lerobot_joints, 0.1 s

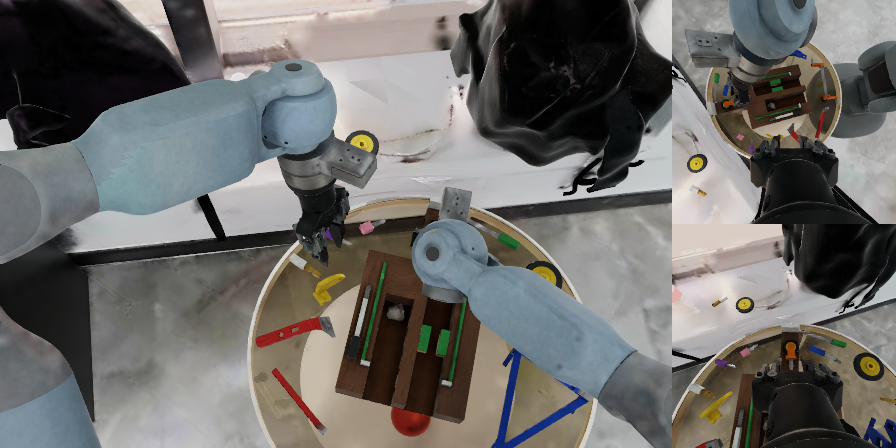R joints -147 -73 102 83 144 -21 57, 606 28 143, 43 9 -90, 19 -98 -1, 41. L joints -74 -56 110 -88 -58 20 70, 459 162 302, -16 -21 -97, -98 13 13, 37. Camera 129 17 1232, 37 15 -92, 39 -92 0
{"right_j1.pos": -147.4, "right_j2.pos": -73.4, "right_j3.pos": 102.2, "right_j4.pos": 82.6, "right_j5.pos": 143.9, "right_j6.pos": -21.1, "right_j7.pos": 56.6, "right_grip.pos": 40, "left_j1.pos": -74.1, "left_j2.pos": -55.9, "left_j3.pos": 110.4, "left_j4.pos": -88.0, "left_j5.pos": -58.4, "left_j6.pos": 20.0, "left_j7.pos": 70.5, "left_grip.pos": 36}

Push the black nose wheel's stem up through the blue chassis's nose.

{"right_j1.pos": -148.1, "right_j2.pos": -73.7, "right_j3.pos": 101.8, "right_j4.pos": 81.9, "right_j5.pos": 143.2, "right_j6.pos": -20.9, "right_j7.pos": 56.0, "right_grip.pos": 40, "left_j1.pos": -74.1, "left_j2.pos": -55.9, "left_j3.pos": 110.4, "left_j4.pos": -88.0, "left_j5.pos": -58.4, "left_j6.pos": 20.0, "left_j7.pos": 70.5, "left_grip.pos": 35}
